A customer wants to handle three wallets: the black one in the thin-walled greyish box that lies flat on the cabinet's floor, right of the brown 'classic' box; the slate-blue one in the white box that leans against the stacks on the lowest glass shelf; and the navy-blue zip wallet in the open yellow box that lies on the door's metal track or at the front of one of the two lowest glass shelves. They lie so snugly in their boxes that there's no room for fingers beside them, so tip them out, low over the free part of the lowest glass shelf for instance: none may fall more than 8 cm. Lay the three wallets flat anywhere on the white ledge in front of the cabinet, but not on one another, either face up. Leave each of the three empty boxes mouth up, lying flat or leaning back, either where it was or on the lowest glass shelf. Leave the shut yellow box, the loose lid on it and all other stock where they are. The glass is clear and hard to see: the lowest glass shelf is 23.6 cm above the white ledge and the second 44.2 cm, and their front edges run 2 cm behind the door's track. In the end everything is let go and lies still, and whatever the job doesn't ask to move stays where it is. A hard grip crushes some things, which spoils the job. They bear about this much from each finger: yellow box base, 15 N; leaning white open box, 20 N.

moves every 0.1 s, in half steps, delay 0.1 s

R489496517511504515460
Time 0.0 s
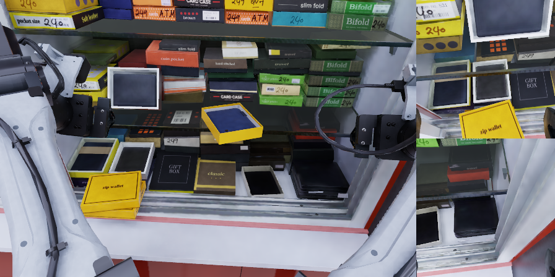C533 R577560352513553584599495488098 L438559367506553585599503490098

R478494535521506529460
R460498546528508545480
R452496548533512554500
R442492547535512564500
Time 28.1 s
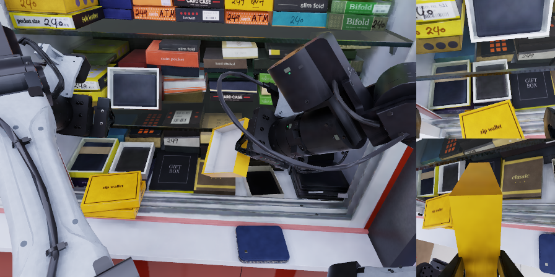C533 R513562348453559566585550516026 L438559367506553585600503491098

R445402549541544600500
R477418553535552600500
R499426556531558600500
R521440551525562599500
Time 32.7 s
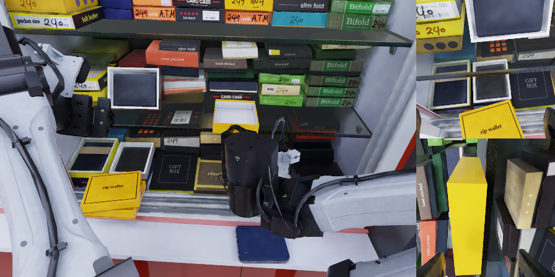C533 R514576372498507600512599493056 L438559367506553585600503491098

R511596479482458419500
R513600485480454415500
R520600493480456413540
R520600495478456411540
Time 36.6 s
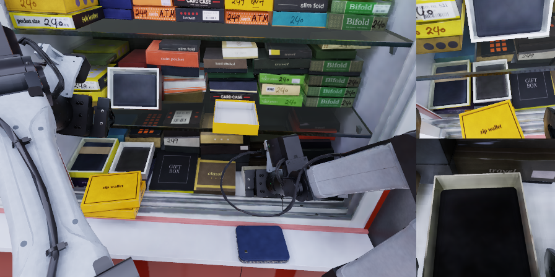C533 R539622389493567574600500509097 L438559367506553585600503491098

R494526506494496502495
R494514502496496502495
R492502500500496504490
R494500500500496502491
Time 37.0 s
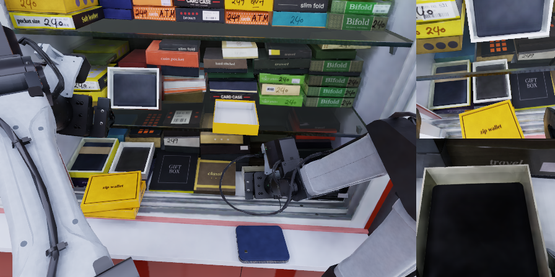C533 R539626390493569572600500510093 L438559367506553585600503491098

R494502498500496502492
R494502498500498504495
R494502498500498504495
R498502498500500502505
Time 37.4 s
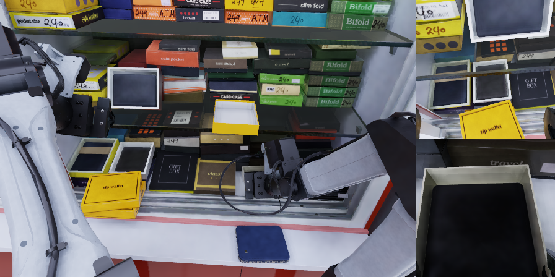C533 R539626391493569572599500510092 L438559367506553585600503491098

R500502498
R516490499506514500500
R530478500512526499500
R536452498528532497500
R540428498542536498500
R530424492546528498500
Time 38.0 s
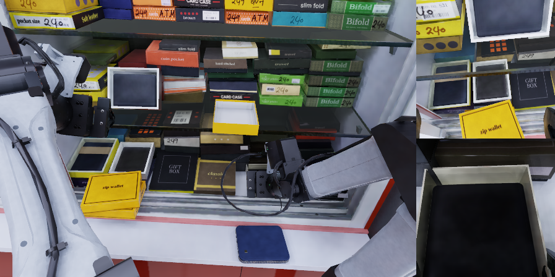C533 R542623390499565576600499503092 L438559367506553585600503491098

R523430489542522500500
R511458489526512501500
R501482490510504504500
R500496494
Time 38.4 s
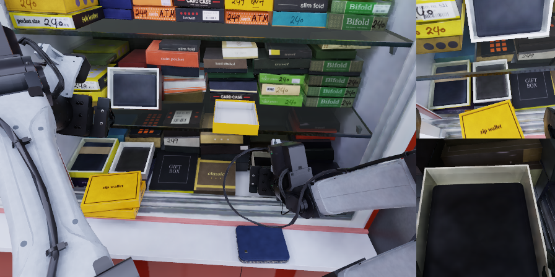C533 R543615389503551586600499497092 L438559367506553585600503491098

R500500492
R502500492
R502500492
R502500492
R502500492
R502502492
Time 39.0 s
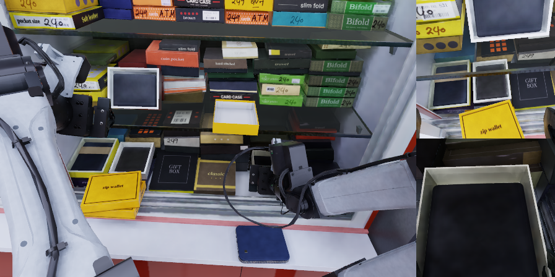C533 R543614389503550586600500497092 L438559367506553585600503491098

R502504494
R502506496
R504504498
R504502498
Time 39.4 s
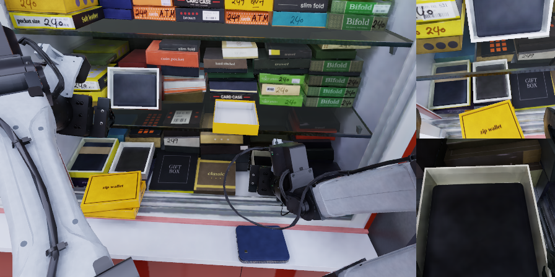C533 R543614388502550586600502496092 L438559367506553585600503491098

R504502498
hold
hold
hold
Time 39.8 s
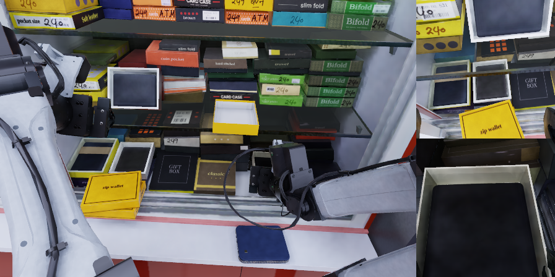C533 R543615388503551586600501496092 L438559367506553585600503491098

hold
hold
R505506470496498492500
R511514440493498484500
R508512420489486471500
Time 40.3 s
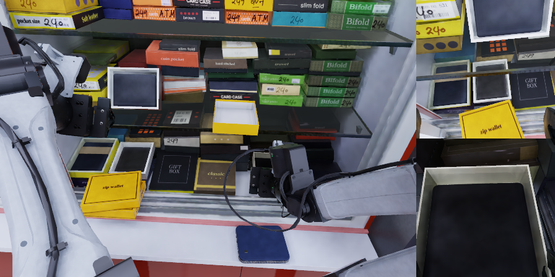C533 R543615386503551586600500496092 L438559367506553585600503491098

R506508416484476461500
R504502422477462449500
R506500422469452440500
R514496425461446432500
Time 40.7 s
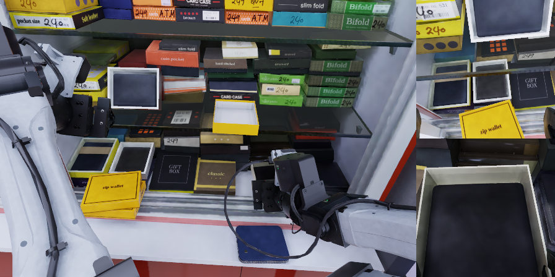C533 R543612374500552585599486509092 L438559367506553585600503491098

R514482429457442432500
R523476431453442432500
R534480428449444431500
R548484422445446431500
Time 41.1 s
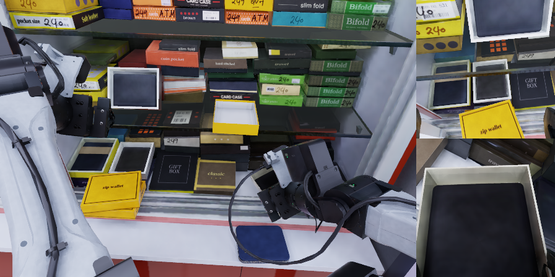C533 R545605366499564577585460535092 L438559367506553585600503491098

R554484419443448435500
R560486417439450437500
R562488415437450441500
R564496415431452442500
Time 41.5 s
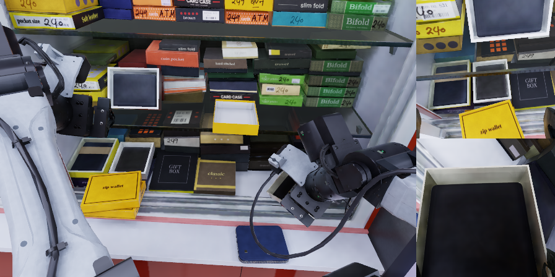C533 R555599357508578562561447559092 L438559367506553585600503491098

R566498413429452446500
R570500419428454448500
R574502424428456450500
R585506440431458446500
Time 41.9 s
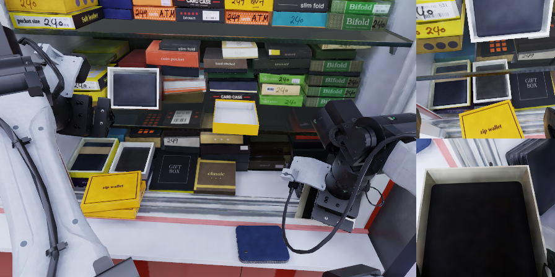C533 R566597348522589539536455582092 L438559367506553585600503491098

R594508457435460443500
R597516475441468443500
R597524489447474443500
R579534492453480444500
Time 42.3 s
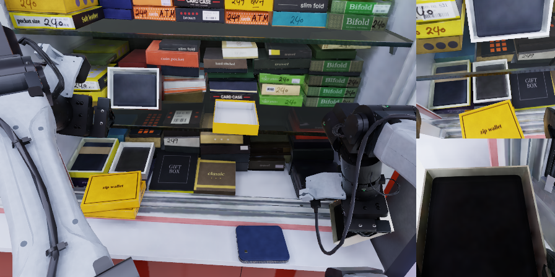C533 R579599344543588518515473595092 L438559367506553585600503491098

R560536493457484442500
R523530489469492448500
R495522484480500453500
R483516481488506453500
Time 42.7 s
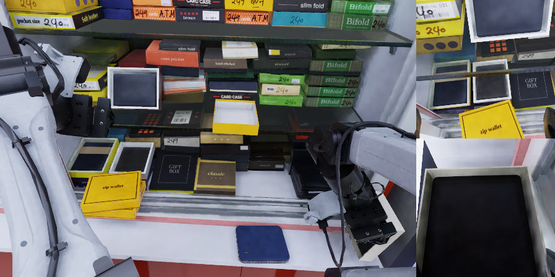C533 R585606345563577508501489599092 L438559367506553585600503491098

R485510475490510451500
R491506474488510451500
R495500474488508453500
R503494474486506457500
